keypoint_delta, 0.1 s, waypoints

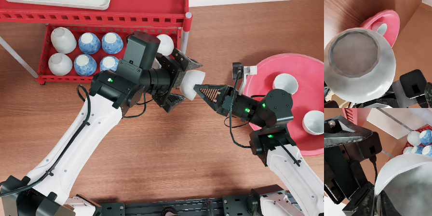R 98 625 269, -90 2 44, 23 86 45, 5. L 70 620 286, 77 59 26, 36 -73 59, 96. Camera 899, 0 95 33, 100 0 0

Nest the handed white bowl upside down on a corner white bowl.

R501501502498505494495496491 L513525503496509504489508492
